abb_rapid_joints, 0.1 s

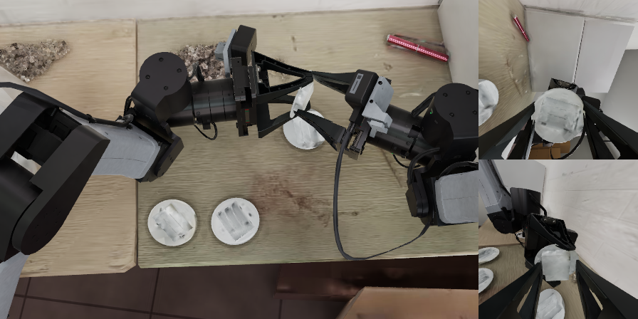R joints 6 107 31 68 -57 -20, 364 -119 126, 45 89 -6, 87 -42 25, 51. L joints -34 133 67 70 50 -98, 371 -105 123, 10 -99 5, 8 6 100, 65. Camera -1 -12 839, 36 -1 -93, 0 -100 1
T_ROB_R: MoveAbsJ [6.3,106.6,31.5,68.2,-56.7,-20.0], vmax, fine, tool0;
T_ROB_R: g_MoveTo 51.4;
T_ROB_L: MoveAbsJ [-33.8,132.7,66.5,70.5,50.3,-98.2], vmax, fine, tool0;
T_ROB_L: g_MoveTo 65.5;

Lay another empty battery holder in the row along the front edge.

T_ROB_R: MoveAbsJ [6.5,106.8,31.2,71.0,-56.1,-19.5], vmax, fine, tool0;
T_ROB_R: g_MoveTo 52.1;
T_ROB_L: MoveAbsJ [-33.8,132.8,66.6,71.4,50.3,-98.3], vmax, fine, tool0;
T_ROB_L: g_MoveTo 55.4;
